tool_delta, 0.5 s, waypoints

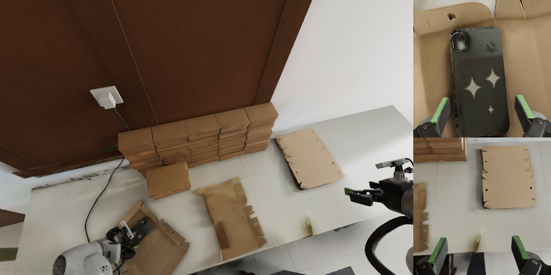R 518 654 196, -11 86 50, 97 -2 23, 85. L -354 1031 62, 31 90 29, 69 0 -72, 85. Camera 1060, 0 86 52, 100 0 0

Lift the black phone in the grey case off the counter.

L501496501503499497500
